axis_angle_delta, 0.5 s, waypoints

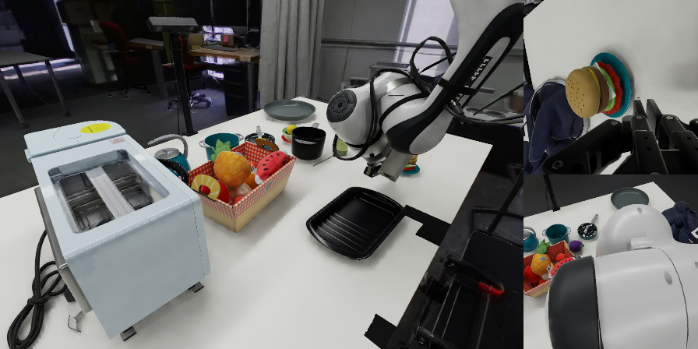R 436 -300 52, -16 -74 -65, 12 64 -76, 9. Camera 246 444 444, 58 -62 -53, -73 -68 0

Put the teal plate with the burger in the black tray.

position: 0.0 -4.3 -3.1; rotation: -0.93 -0.27 -0.24 1.6; gripper: 1.0
